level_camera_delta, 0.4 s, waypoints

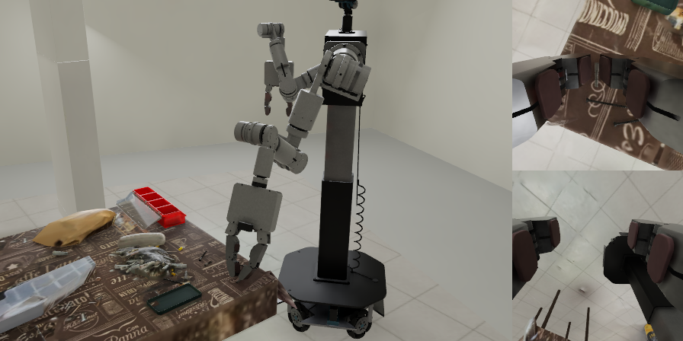R 121 661 2724, 0 100 -2, 98 0 -22, 101. L -53 842 1357, -21 90 -37, -86 0 51, 24. Base. Head 53 44. Camera 864, 0 34 94, 100 0 0

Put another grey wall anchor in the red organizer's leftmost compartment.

R500500500500500500500 L499504500500500500499 B500500500 E499500
